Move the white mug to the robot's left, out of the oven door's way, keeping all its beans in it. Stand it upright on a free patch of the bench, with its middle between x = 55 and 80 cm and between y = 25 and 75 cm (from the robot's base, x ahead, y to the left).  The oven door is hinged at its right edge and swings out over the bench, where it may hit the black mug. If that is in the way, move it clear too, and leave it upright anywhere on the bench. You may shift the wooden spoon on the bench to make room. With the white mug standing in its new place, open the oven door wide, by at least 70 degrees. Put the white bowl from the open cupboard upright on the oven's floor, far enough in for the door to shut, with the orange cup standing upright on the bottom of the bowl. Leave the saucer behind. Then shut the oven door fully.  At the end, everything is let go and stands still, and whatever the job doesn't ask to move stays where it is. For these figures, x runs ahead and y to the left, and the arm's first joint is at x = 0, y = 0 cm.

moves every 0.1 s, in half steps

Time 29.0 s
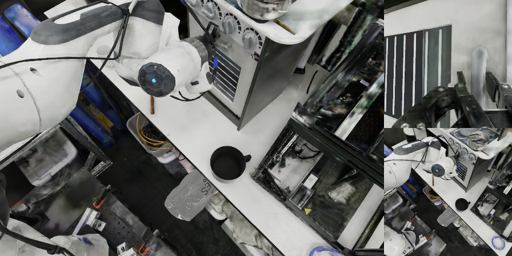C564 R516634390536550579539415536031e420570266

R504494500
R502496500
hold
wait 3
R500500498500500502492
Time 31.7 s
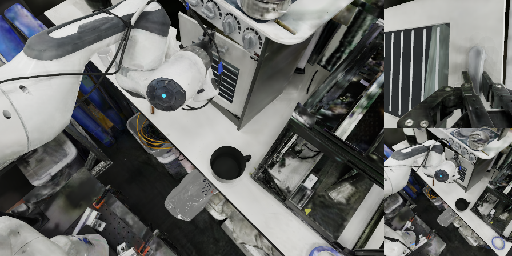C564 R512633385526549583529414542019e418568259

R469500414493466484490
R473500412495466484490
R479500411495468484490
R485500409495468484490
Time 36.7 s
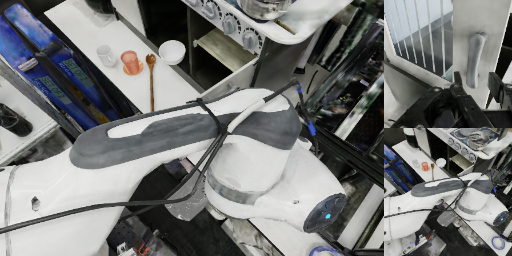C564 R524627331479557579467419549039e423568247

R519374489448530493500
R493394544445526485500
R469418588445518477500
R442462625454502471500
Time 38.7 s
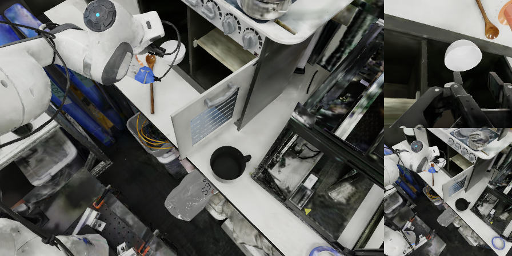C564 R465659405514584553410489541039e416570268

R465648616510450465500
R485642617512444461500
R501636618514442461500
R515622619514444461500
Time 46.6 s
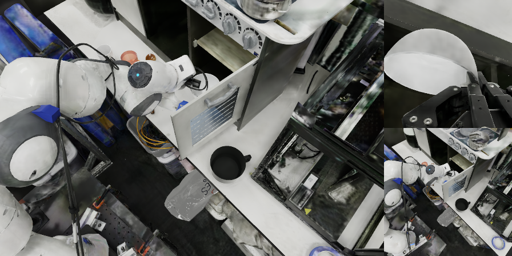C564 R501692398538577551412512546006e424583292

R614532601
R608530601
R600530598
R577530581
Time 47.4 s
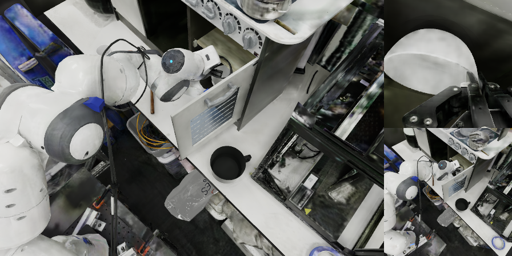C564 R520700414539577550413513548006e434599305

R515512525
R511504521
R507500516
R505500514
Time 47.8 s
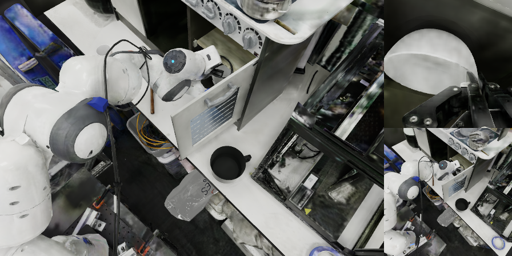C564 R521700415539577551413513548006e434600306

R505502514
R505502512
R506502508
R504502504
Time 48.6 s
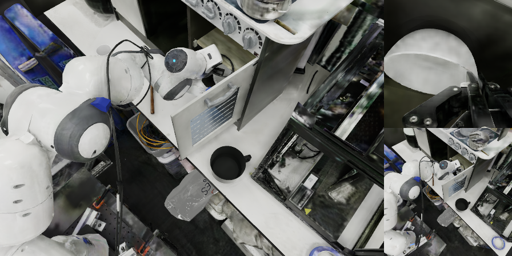C564 R522700417539576552413513548006e435602307

R498500498498500500534
R498500498498500500534
R498500498500500500532
R498498498500500500523
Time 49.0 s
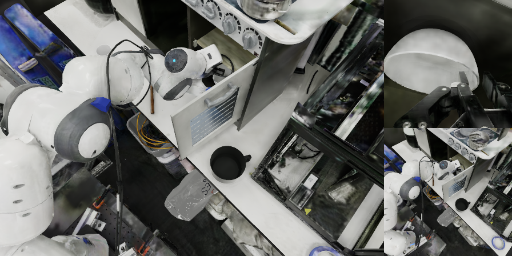C564 R522701417539576551413512547031e435602307

R491474487500500500513
R481450477
R455424451502504502500
R424406423502506506500
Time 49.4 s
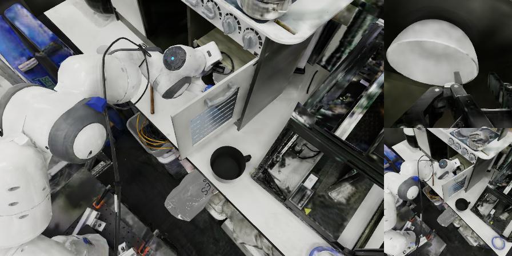C564 R521695416540575552413513548039e433598305

R386414395503512512500
R359430375505516516500
R335452380507516518540
R322468391509514517540
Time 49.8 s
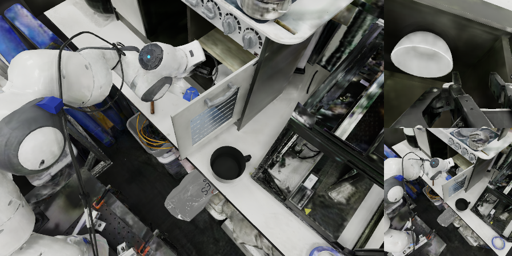C564 R504685406538577552415507552047e422585295

R319486437509504515540
R321500477509494511535
R337510518508486506526
R353516545508482502517
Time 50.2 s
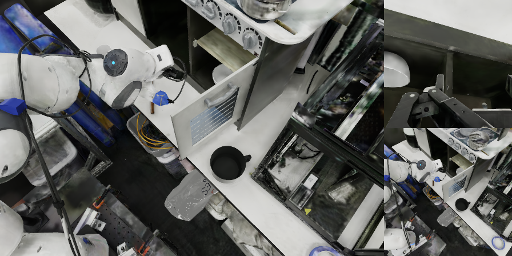C564 R476685406530577556412501547083e413579289

R362520564508480500508
R369522576508480498500
R375526585506480496500
R380526595506480496500
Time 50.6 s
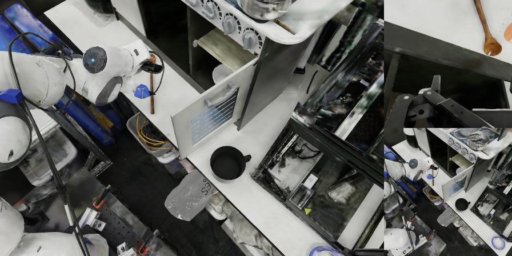C564 R454689417522577561406500534087e410581292

R380532601508480494500
R379538605510480495500
R392556602514486495500
R402570598518492495500
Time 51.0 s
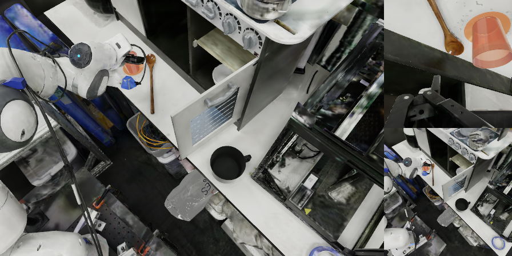C564 R434694430515574565403500523087e405588301

R429574582520500495500
R448570567520504495500
R475546547514504495500
R492522530510504497500
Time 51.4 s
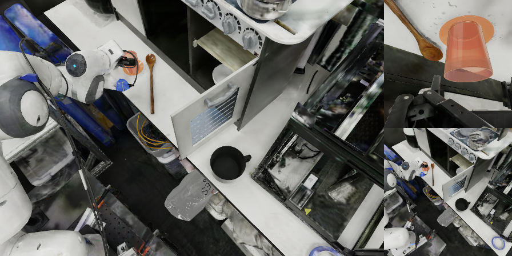C564 R425704438516570569402501521087e402598310

R505500518508506498500
R509488513508506500500
R510486507506506500500
R510490503506506498500
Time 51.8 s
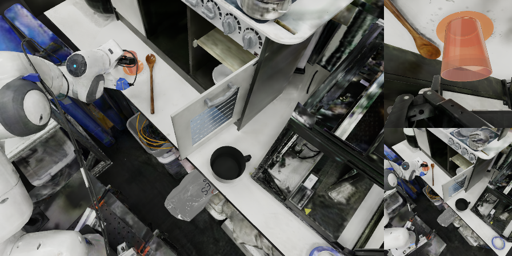C564 R424705441516569571402500522087e401600311

R508496500504504498500
R504500498
hold
hold
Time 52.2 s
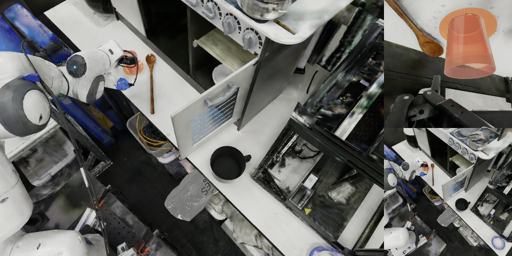C564 R425704441517568572403500523087e401600311

hold
hold
hold
hold
R506522506
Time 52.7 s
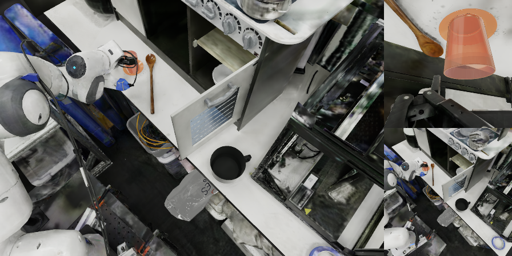C564 R425704441518567572403501524087e401601312

R507544516
R511560525
R512570533
R512560535
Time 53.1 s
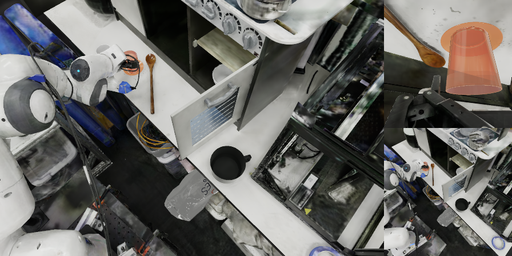C564 R427712442519568571403502525087e401605315

R508548537
R502528530
R498512526
R497502520
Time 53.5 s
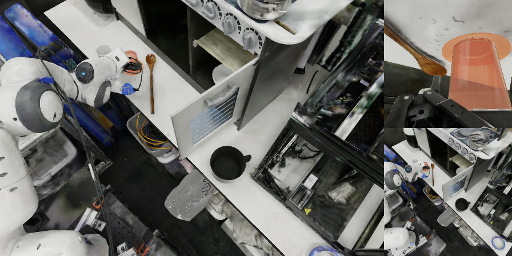C564 R428717444520568571403502525087e401611318

R497498514
R497498512
R497500510
R500500508
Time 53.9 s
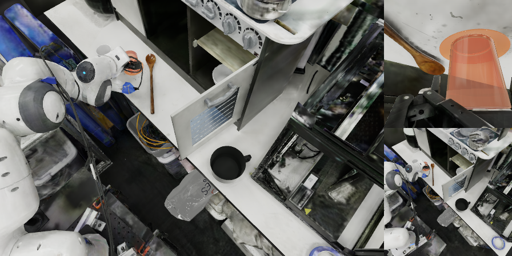C564 R427717445518567571403501524087e402611318

R500502504
hold
hold
R496500500
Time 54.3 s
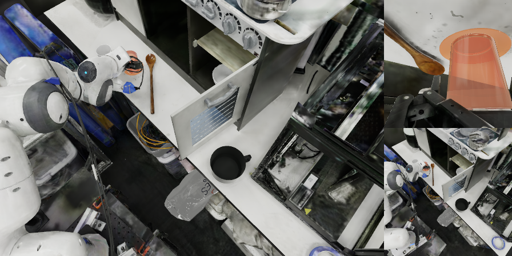C564 R427717446518568572403500523087e403611318

hold
hold
hold
hold
R500500498500500500460
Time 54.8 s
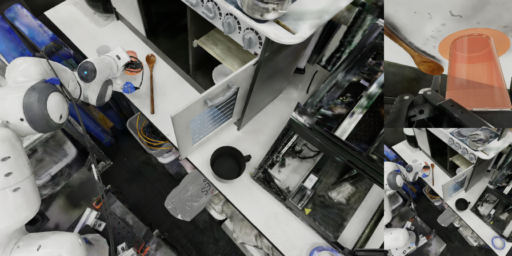C564 R427717446518567572403500523086e403611318

R500500498500500500460
R500500498500500500460
R500500498500500500460
R500500498500500500460
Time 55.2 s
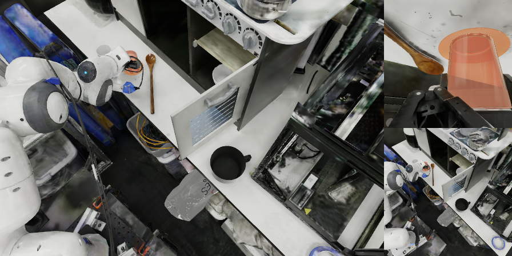C564 R427717446518567572403500523070e403611318

R500500498500500500460
R500484498500500500460
R500466498
R500452498
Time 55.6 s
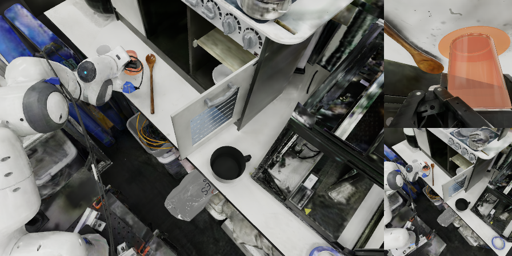C564 R427716446518567572403500523070e403611318

R500440496
R500450494
R499468488
R499486482492500502490
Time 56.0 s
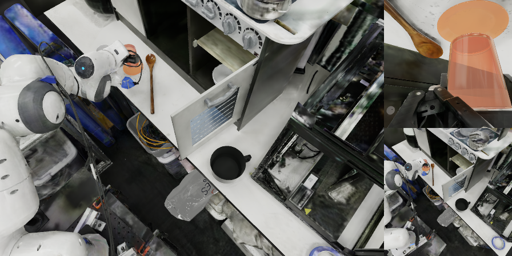C564 R427710448518565574403500523070e403609317

R499496480492500502490
R499498480492500502490
R499496480492500502490
R499492484494500500490
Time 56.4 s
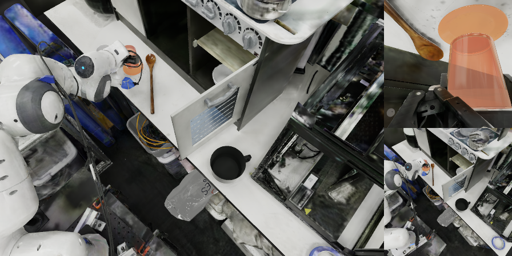C564 R427710447517566573403500523070e403608316

R499492488
R498494492
R498500496
hold
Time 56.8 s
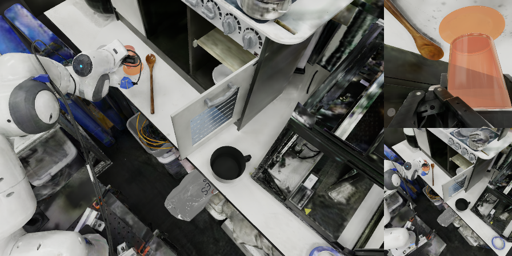C564 R427709445517568572403500523070e402606315

R502504502
R502502502
R502502504
R502502504
R502500504
R502500504
R502500504
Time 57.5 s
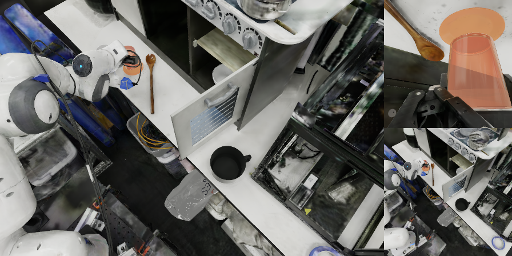C564 R427709445517568572403500523070e402606315

R502500504
R510476495
R519450485
R538410464500502500490
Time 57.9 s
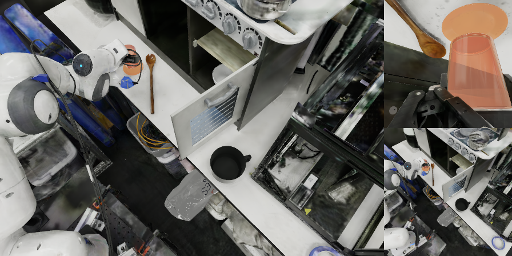C564 R429706445518567572403501524070e403604314

R554378441
R580376411498510502490
R597386390496514504490
R612422371494522504490
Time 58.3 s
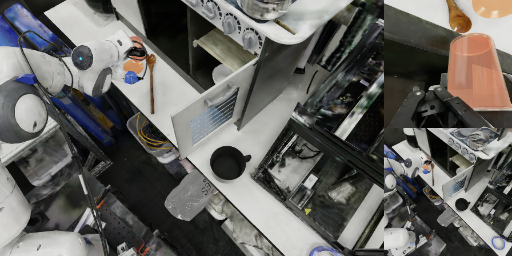C564 R442689437523565572405501530070e405592305

R618454365494526506490
R622478363494530506490
R622490367496532504490
R624492373498534504490
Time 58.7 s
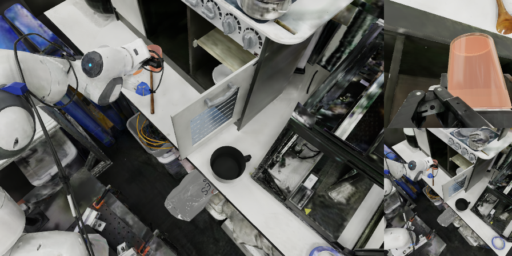C564 R464685419534567566411501546070e408584296

R622488377500534502490
R621484383502532500490
R621482385502532500490
R625480393502532498490
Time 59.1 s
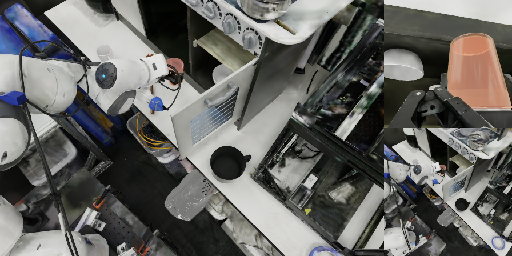C564 R485684402545568557421501561070e411581292

R630480402504532498490
R618480433506526496490
R609484460508520494490
R599486494510514493490
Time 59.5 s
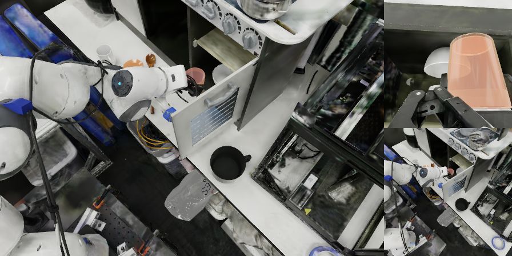C564 R504683390554567551430501572070e414581291

R593488524513510491490
R587494553515504487490
R586500569515502487490
R585506579515500487490
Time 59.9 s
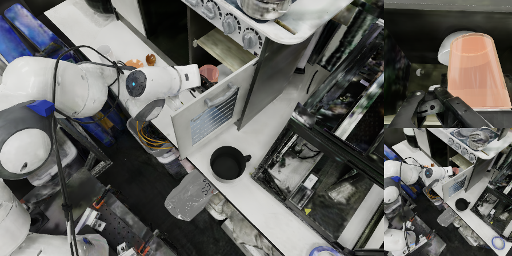C564 R516681392558562552432501574070e421584295

R587506583515500487490
R579510581515500487490
R574514577513500489490
R556528566510500493490
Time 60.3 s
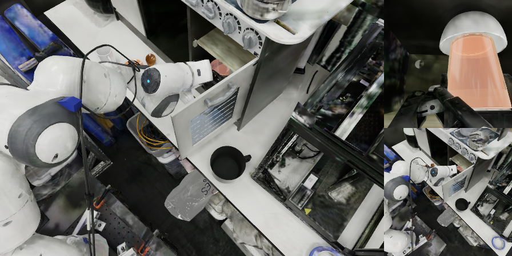C564 R527682400561558554433502574070e427592301

R545536557508500496490
R533542550506498500490
R529544544504498502490
R526544540502498504490
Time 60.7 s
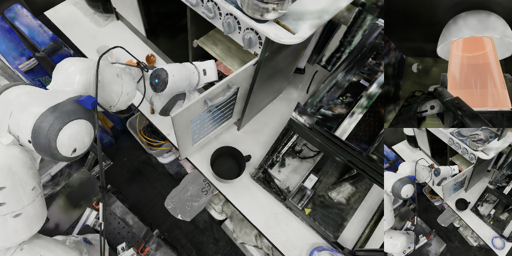C564 R531688404562557554433502575070e430598306

R524546536500498506490
R518538533498498508490
R512532529497498510490
R511526525497498510490
